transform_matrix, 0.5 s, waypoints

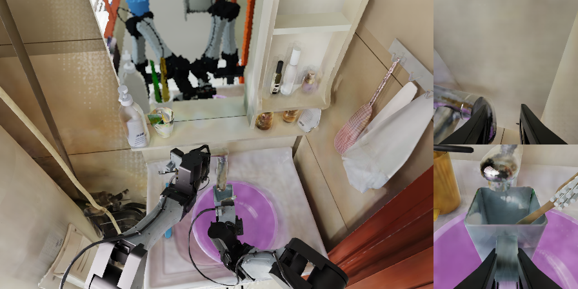R 357 -83 82, 92 -8 -37, -5 -100 8, 18. L 520 -33 218, 89 -35 -28, 26 -11 96, 31. Camera -26 2 958, 61 -8 -79, -13 -99 0
right matrix: 0.377 -0.050 0.925 0.357 0.060 -0.995 -0.078 -0.083 0.924 0.085 -0.373 0.082; gripper: 0.018
left matrix: 0.365 0.262 0.893 0.520 0.931 -0.111 -0.348 -0.033 0.008 0.959 -0.285 0.218; gripper: 0.031

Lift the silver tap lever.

right matrix: 0.377 -0.051 0.925 0.357 0.060 -0.995 -0.080 -0.084 0.924 0.085 -0.372 0.082; gripper: 0.000
left matrix: 0.364 0.249 0.897 0.518 0.931 -0.100 -0.350 -0.031 0.003 0.963 -0.268 0.190; gripper: 0.030
